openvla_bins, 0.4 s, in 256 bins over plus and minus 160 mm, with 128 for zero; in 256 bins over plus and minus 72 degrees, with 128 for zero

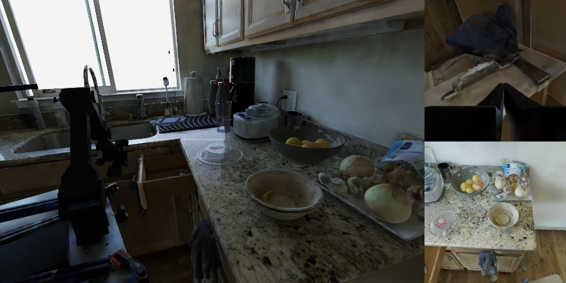R -411 112 983, 21 58 79, -7 -79 61, 0. Camera 397, -3 -93 -36

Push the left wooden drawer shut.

126 181 147 122 108 105 0
